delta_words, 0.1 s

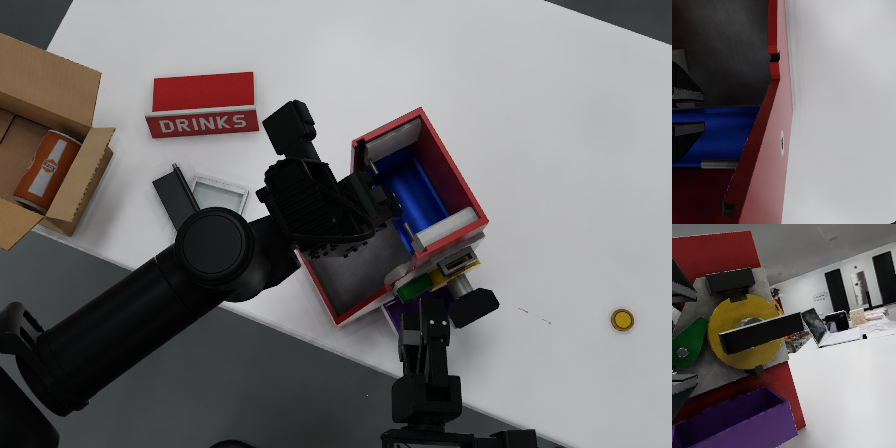R 100 934 135, 0 14 99, -25 96 -13, 58. L 56 929 255, 45 87 22, 77 -50 40, 18. Camera 1075, 0 97 25, 100 0 0

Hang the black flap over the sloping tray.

R right 3 down 2 near 13 tipaway 2 ccw 4 tipright 5 open 1 L left 18 up 28 near 7 tipaway 0 open 1
